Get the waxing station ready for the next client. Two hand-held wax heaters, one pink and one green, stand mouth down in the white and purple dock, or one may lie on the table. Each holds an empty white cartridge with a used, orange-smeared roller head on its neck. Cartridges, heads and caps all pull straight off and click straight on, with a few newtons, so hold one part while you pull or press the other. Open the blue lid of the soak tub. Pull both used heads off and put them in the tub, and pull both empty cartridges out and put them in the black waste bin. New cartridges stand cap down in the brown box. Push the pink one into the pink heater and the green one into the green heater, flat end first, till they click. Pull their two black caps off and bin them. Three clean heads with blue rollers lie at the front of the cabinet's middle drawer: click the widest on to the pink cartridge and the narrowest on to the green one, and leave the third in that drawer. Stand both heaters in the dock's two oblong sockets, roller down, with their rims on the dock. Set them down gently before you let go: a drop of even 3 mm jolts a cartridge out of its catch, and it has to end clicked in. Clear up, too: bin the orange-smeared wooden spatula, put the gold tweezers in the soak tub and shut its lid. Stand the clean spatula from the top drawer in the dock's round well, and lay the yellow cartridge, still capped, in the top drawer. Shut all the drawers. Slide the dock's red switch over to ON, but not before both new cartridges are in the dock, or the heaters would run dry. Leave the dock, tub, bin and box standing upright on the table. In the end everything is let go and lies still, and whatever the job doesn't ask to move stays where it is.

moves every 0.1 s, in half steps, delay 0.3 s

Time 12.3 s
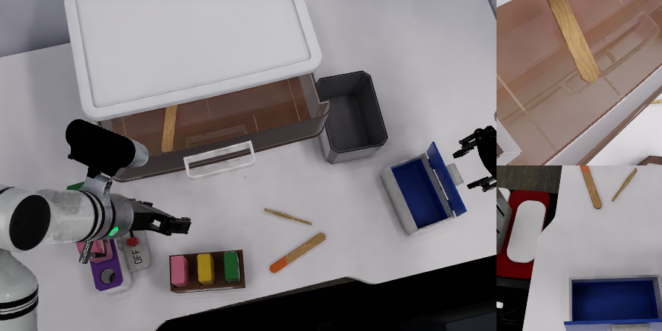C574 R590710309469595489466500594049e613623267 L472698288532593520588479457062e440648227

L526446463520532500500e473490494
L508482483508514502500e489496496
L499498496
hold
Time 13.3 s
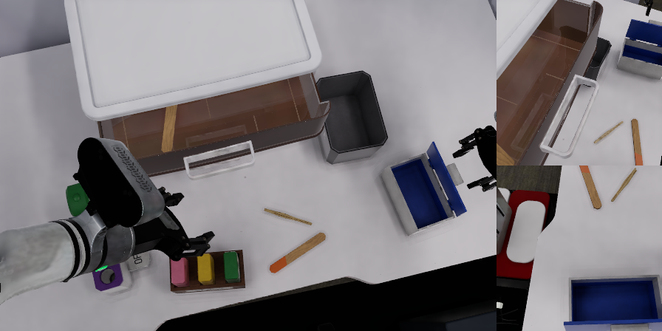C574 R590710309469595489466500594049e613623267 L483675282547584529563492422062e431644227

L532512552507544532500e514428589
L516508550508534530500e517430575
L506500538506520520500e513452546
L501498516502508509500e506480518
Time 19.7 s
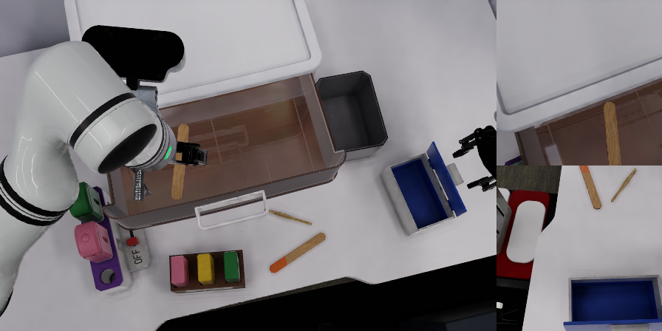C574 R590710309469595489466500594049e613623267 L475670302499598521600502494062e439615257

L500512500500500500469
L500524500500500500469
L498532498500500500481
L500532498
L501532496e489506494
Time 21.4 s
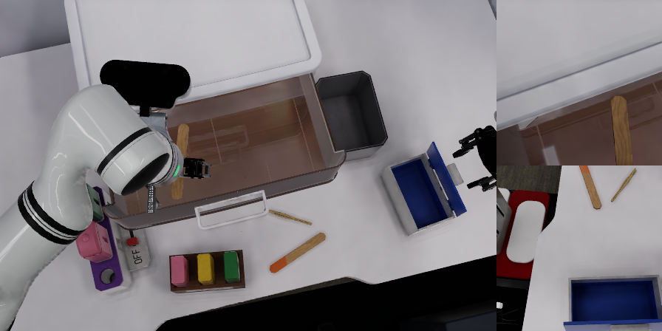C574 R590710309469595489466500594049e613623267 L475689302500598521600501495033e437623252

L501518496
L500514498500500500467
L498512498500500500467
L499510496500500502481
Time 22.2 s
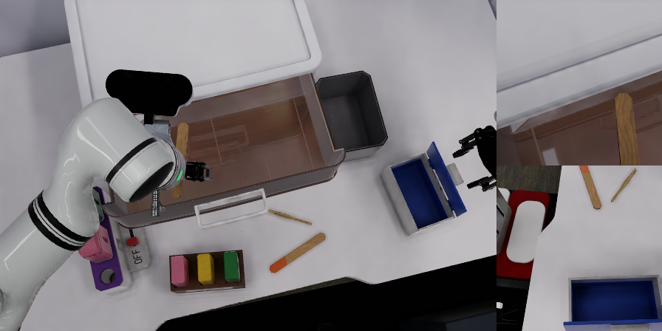C574 R590710309469595489466500594049e613623267 L475694303500597522600502495014e437626251

L499472496
L500470498
L500470498
L500470498
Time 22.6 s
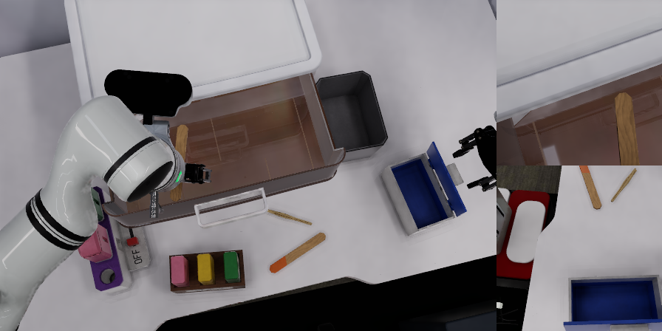C574 R590710309469595489466500594049e613623267 L475692301500598521600502495014e437625251

L500476498
L500476498
L500472498
L500470498
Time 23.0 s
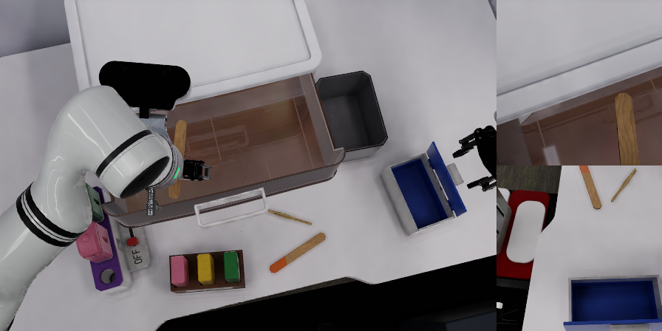C574 R590710309469595489466500594049e613623267 L476686301500598521600502495014e437622253

L501470496
L501470496
L500476498
L498476500
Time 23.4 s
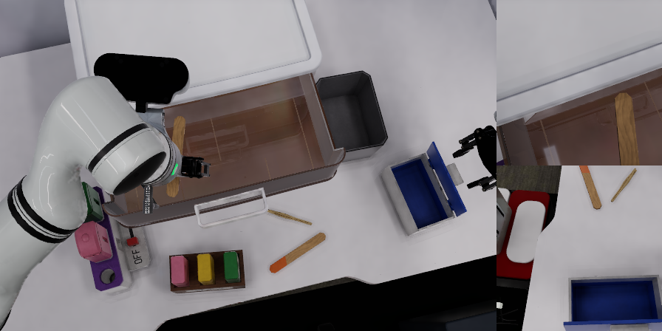C574 R590710309469595489466500594049e613623267 L476681300500598521600502495014e437620254

L498472500
L500470500e492466510
L500470500e492464510
L498470502
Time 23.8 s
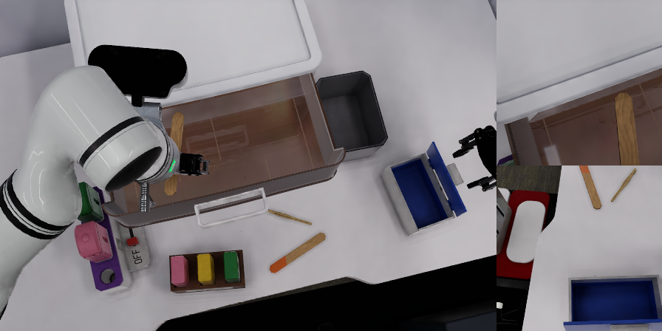C574 R590710309469595489466500594049e613623267 L476675300500598521600502495014e437617255

L498480500
L500490500
hold
hold
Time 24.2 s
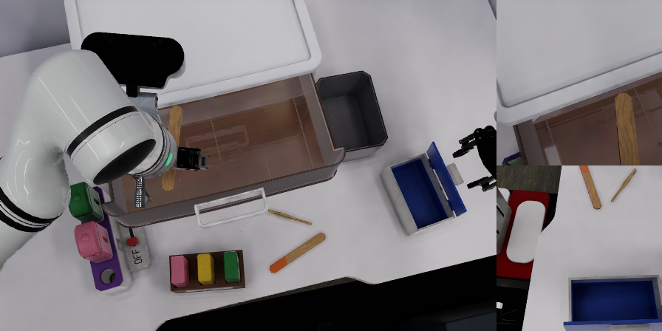C574 R590710309469595489466500594049e613623267 L476669300500598521600501494014e436612257

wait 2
L498502498498498498490e496502499
L496506491495494493490e487506493
L494510482491488484490e473514484
L493512474487482475490e459522473
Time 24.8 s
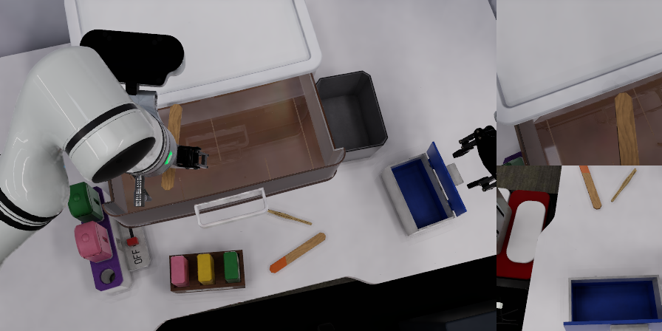C574 R590710309469595489466500594049e613623267 L476669300500598521600501495014e436611257

L490510469487478466490e449528462
L487506466486472460490e439532450
L481498465485466458490e435532439
L477488466485464454490e434532426
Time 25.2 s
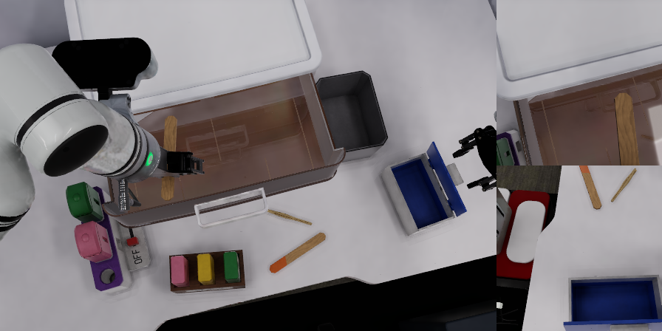C574 R590710309469595489466500594049e613623267 L475670296512598515599487505014e430614253

L468476469490460451490e433530412
L457466472492454451490e436526398
L446454474494454454490e444520392
L438444474497454456490e451512385
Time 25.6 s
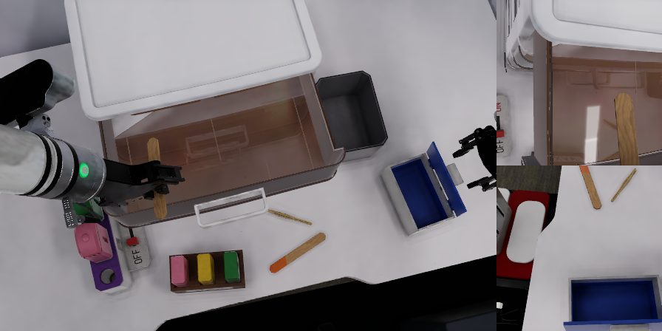C574 R590710309469595489466500594049e613623267 L472668289541591512585458531014e417620240

L428438472500452461490e459502377
L420432471502452464490e468494372
L419426468505454468490e478484375
L422424463505456475490e489476379
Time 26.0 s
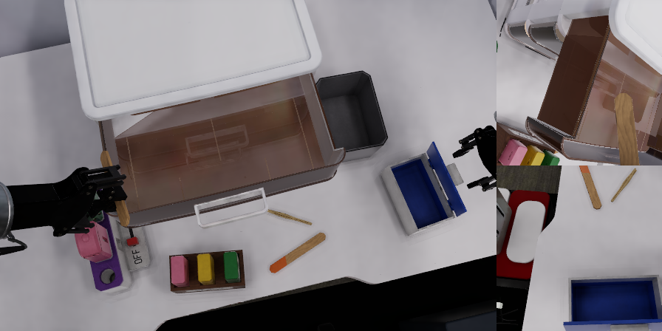C574 R590710309469595489466500594049e613623267 L460657284562573527552435556014e406624217

L427424460507462479490e498470387
L435426459506466483490e504462396
L445430462505468487490e510458408
L457436462504474489490e515458419
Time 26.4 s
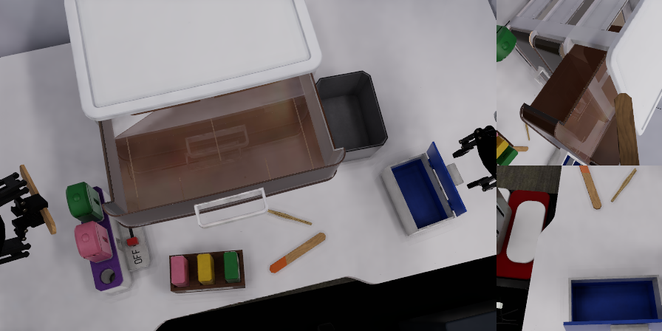C574 R590710309469595489466500594049e613623267 L444641278564557551516425564014e402620192

L466444466502478490490e516458434
L477452473501482494490e516462446
L484462478501488496490e513468460
L489472483500492498490e510476472
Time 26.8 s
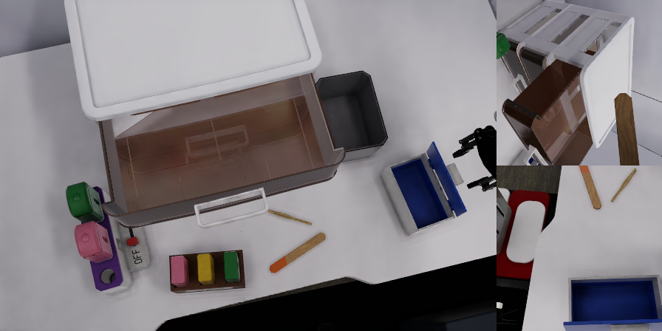C574 R590710309469595489466500594049e613623267 L433626270557549566494422562014e404613174

L493484492500494498490e508486483
L498496498e504494493
hold
hold
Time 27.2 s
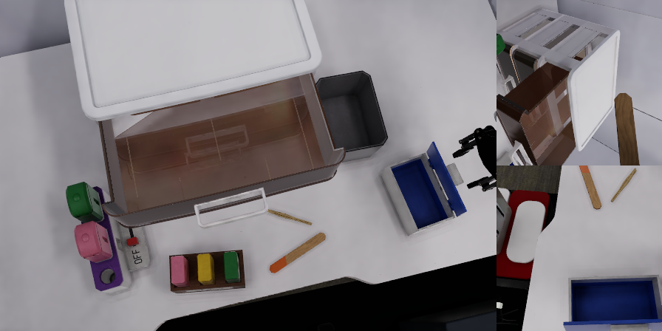C574 R590710309469595489466500594049e613623267 L430618266553546571487422561014e406607167

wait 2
L498504502501498496490e502504498
L489512506501494486490e508516493
L477526511502486472490e517532489
L464542517505478460490e528548484
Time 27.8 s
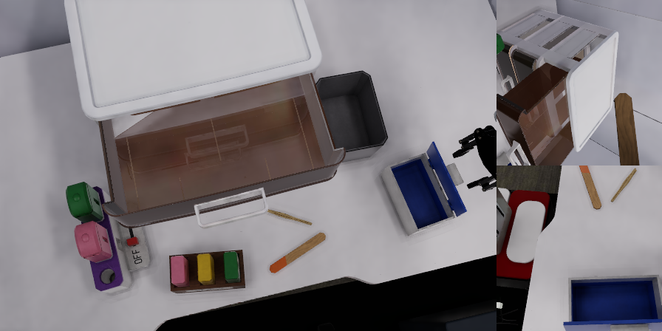C574 R590710309469595489466500594049e613623267 L430618266553546572486422560014e407607165

L453564517504470452490e539560480
L450590516502464445490e551568480
L457618511498460442490e559572482
L470646506492458441490e568572486
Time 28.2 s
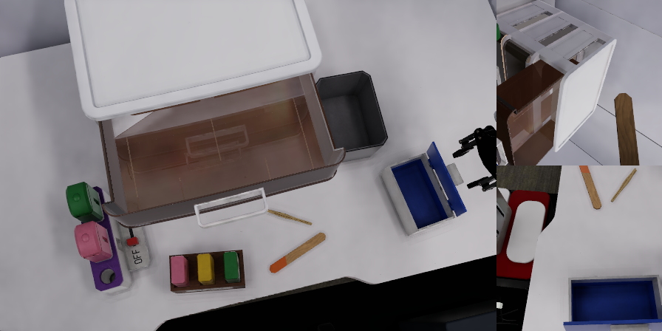C574 R590710309469595489466500594049e613623267 L424625269552533579463426556014e411614163

L492666498488460442490e575570492
L524678493485462446490e579564496
L555678489482466449490e580556499
L580666489481474455490e577548504
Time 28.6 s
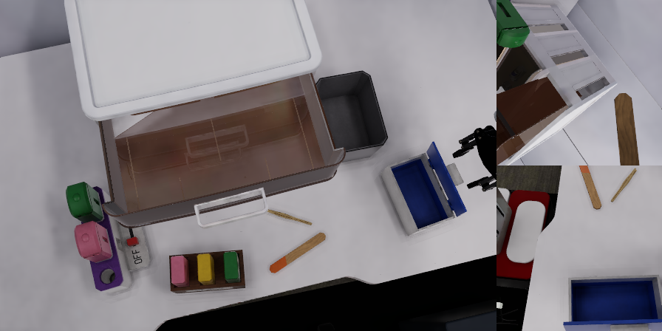C574 R590710309469595489466500594049e613623267 L417651271538517591423451541014e424628160

L594642492482480461490e569540511
L595612494484486468490e559530511
L581580495489492477490e545522510
L550546496493496486490e527512506
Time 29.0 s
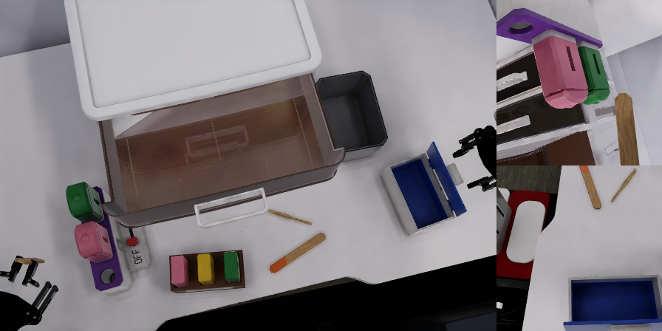C574 R590710309469595489466500594049e613623267 L429687269524519595405485527014e439638160

L520516500497498495490e512504503
L504504501
hold
hold
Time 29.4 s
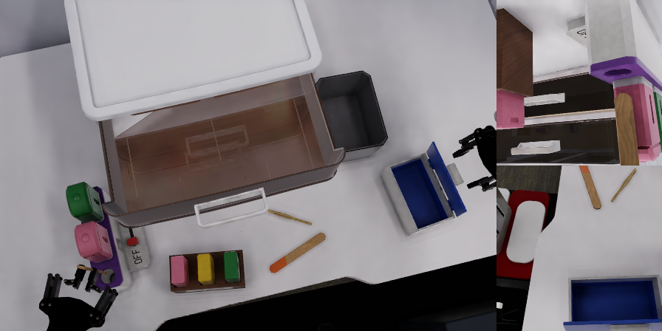C574 R590710309469595489466500594049e613623267 L442702268522523595402500522014e447642161

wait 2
L502510498
L501520496
L500520500
L499512504
L499510504
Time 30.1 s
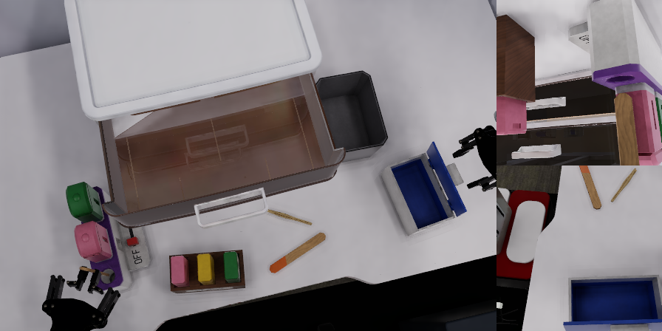C574 R590710309469595489466500594049e613623267 L443704267521524595402500522014e447643162

L498512502
L498520502
L500526502
L499526504
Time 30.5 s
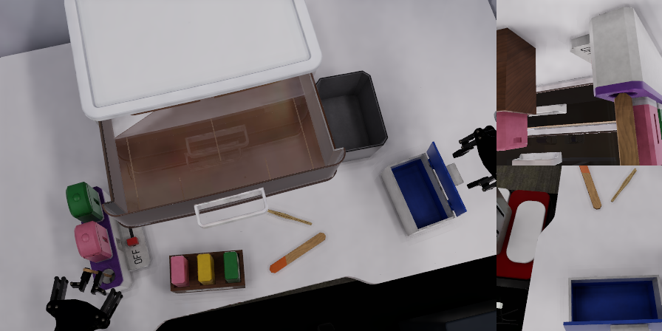C574 R590710309469595489466500594049e613623267 L443707267521524595402500522014e447645165

L499524504
L499518504
L501518504
L499524504
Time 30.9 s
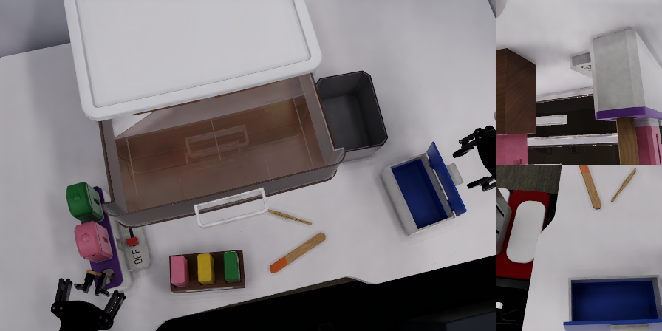C574 R590710309469595489466500594049e613623267 L443713267521524595402500522014e446648169

L499526504e481514543
L499524504
L499518504
L499506504502500500516
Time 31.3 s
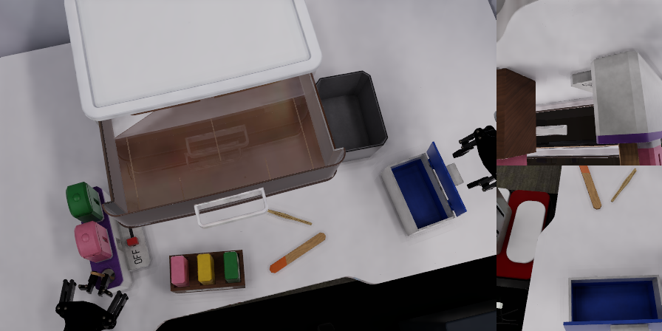C574 R590710309469595489466500594049e613623267 L443718267521524595402500522014e445650175

L501498504502500498516
L500498502500500498513
hold
hold
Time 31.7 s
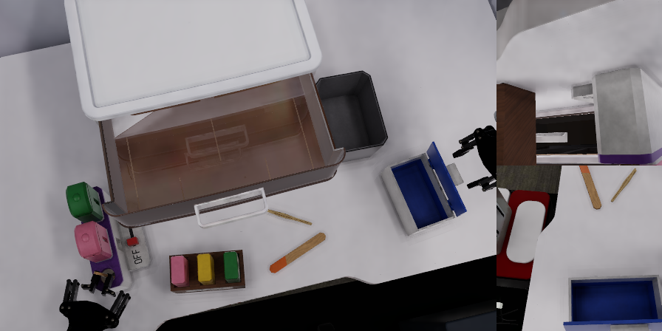C574 R590710309469595489466500594049e613623267 L443721267521523595402500522021e443652181

hold
hold
L498496491
L495492485
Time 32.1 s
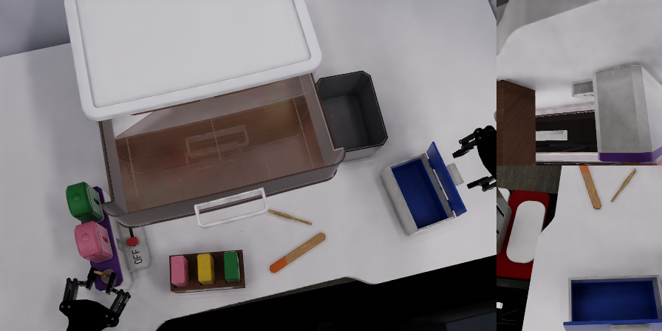C574 R590710309469595489466500594049e613623267 L443720267522523595402500522029e442652181

L496492483
L498492483
L497492485
L497494487
L499494487
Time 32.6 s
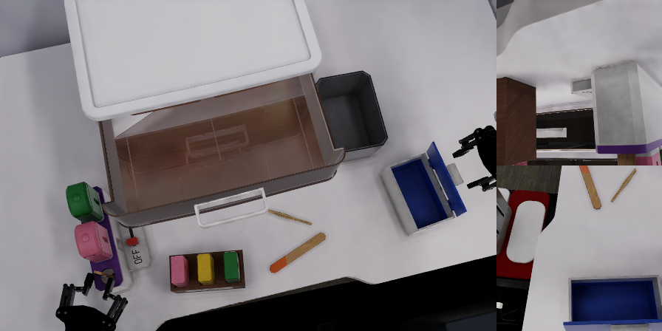C574 R590710309469595489466500594049e613623267 L442719265521523595402500522029e443651178

L498494489
L498496489
L499498494
L500488492500500500530
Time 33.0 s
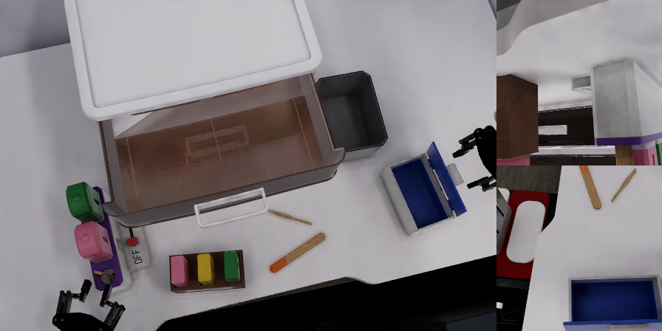C574 R590710309469595489466500594049e613623267 L442718262521523595402500522029e443650175

L498476489502500500530
L497476485500500502519
L500488492
L499498496
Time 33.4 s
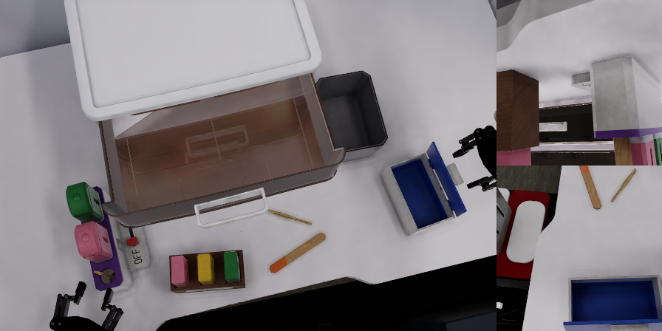C574 R590710309469595489466500594049e613623267 L441715261521522595402500522048e443649173

hold
hold
hold
hold
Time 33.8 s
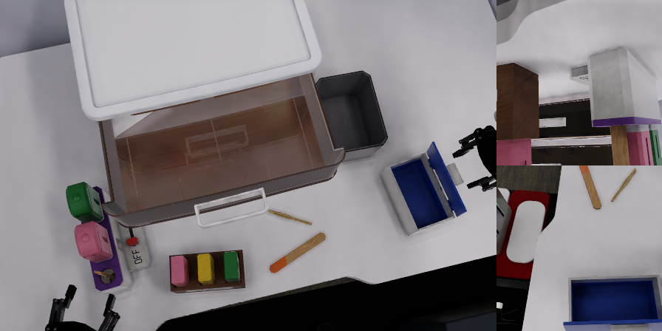C574 R590710309469595489466500594049e613623267 L441713259521523595402500521059e443646169

L505488505502510502500e485496503
L517462518503534507500e450486506
L529436527503562515500e411470514
L535430516496580526500e389454523
L532444495490580535500e390442527
L514466483488566536500e408442529
L502486482490542527500e442460522
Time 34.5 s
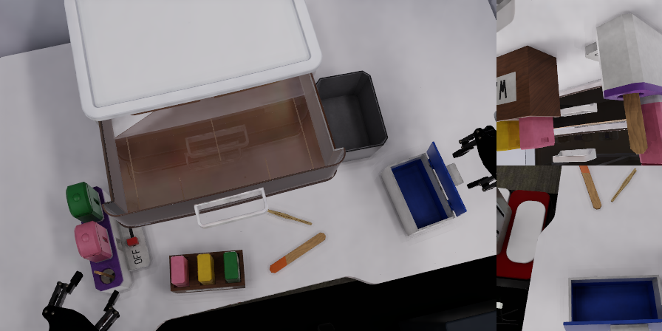C574 R590710309469595489466500594049e613623267 L446704262548525584414495550059e432642170

L498496491497518514500e478482509
hold
hold
hold
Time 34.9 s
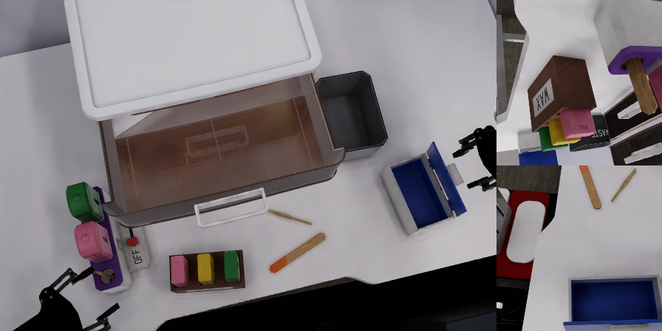C574 R590710309469595489466500594049e613623267 L449698260569542558442485580059e416633175

hold
L509500504498502500500e499502506
L531506507494512499500e495508522
L561516509488524499500e493516543
L584522510483532502500e493522562
L590526509482538508500e494522576
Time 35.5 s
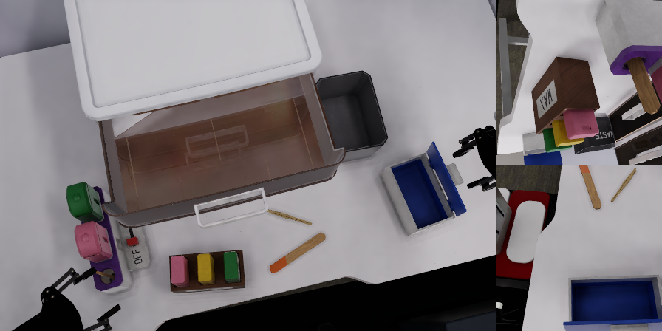C574 R590710309469595489466500594049e613623267 L449698260570543557443485581059e415633175

L584532510481540514500e495520589
L573534514483540523500e500516594
L557530520486536528500e505510593
L542526525492528529500e508504586
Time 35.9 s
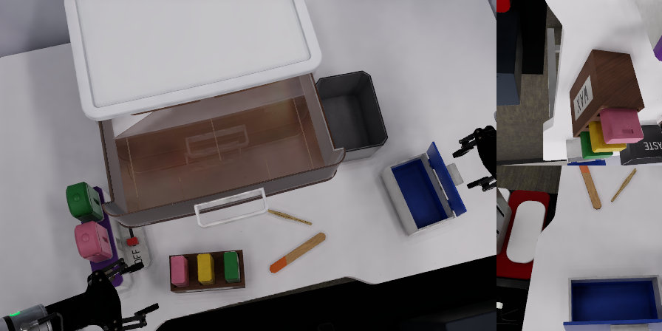C574 R590710309469595489466500594049e613623267 L466704262579553532464497593059e414636189

L529522529496522528500e509500572
L519514527499516522500e511500555
L510506519501510515500e507500532
L507504506501504506500e504500511
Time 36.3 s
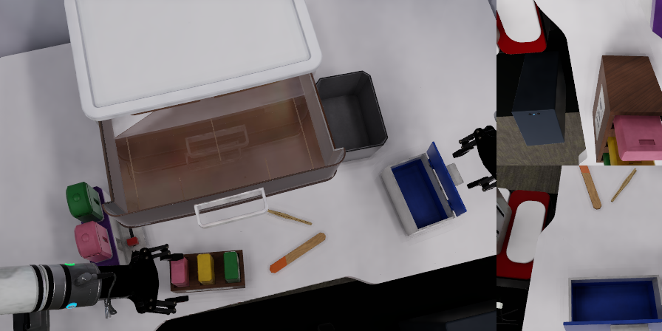C574 R590710309469595489466500594049e613623267 L476710266571570509485503599059e414638206

L504502499
L504500499
hold
hold
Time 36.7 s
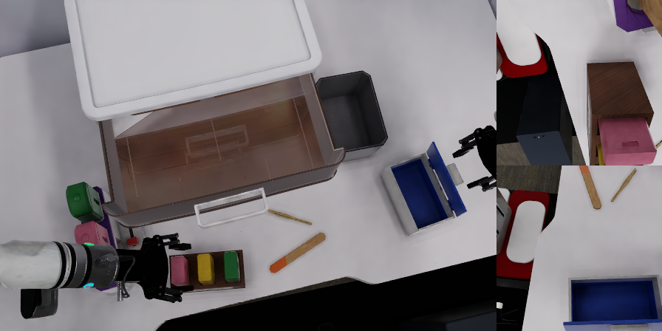C574 R590710309469595489466500594049e613623267 L478711269565576505490502600059e415638213

hold
L509510498
L516518499
L520522500
L520522502
L520522502
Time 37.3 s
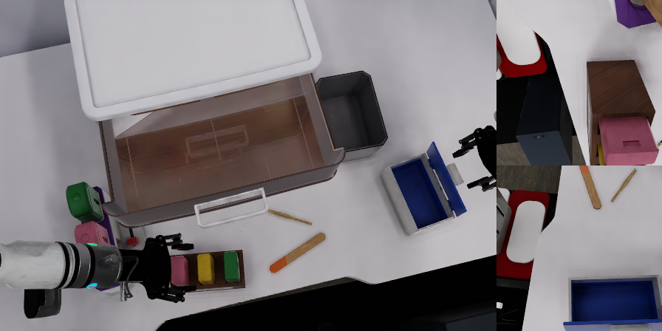C574 R590710309469595489466500594049e613623267 L479713269565576505491501600059e416639214

L520522502
L518522502
L510512502500502500460
L504504501500500500460
